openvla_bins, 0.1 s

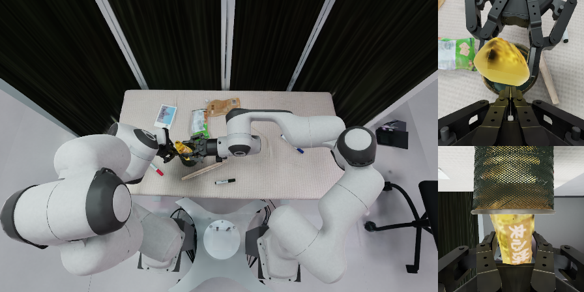R -152 13 1075, -98 6 19, -2 93 -37, 43. L -193 28 1086, 51 23 83, 16 92 -35, 1. Camera 1139, 1 -38 -93

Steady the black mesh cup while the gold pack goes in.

128 128 128 128 128 128 9 128 128 128 128 128 128 1
